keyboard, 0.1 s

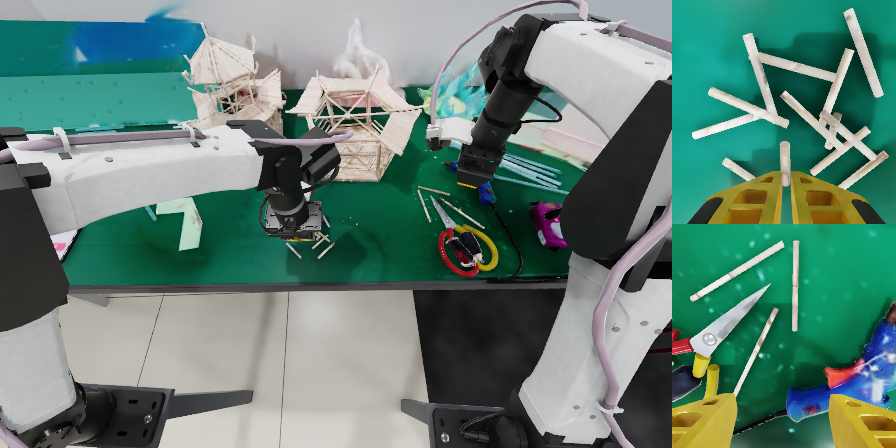R 246 428 367, -2 100 3, 33 -2 94, 46. L -85 493 262, 4 100 4, 100 -4 -3, 3. Camera 528, -3 86 50, 100 3 0

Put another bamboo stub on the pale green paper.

L> x3
